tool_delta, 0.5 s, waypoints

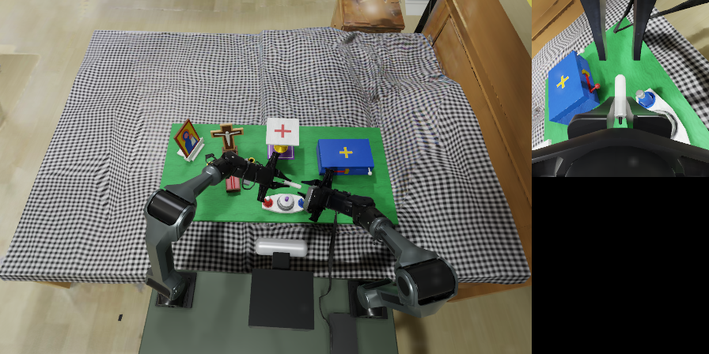R 131 892 442, -60 55 57, -30 51 -81, 29. L 81 909 469, 82 58 4, -31 50 -81, 12. Camera 1347, 1 88 47, 100 -2 0

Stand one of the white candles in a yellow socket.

R502500489500501501501 L500500500500501500494
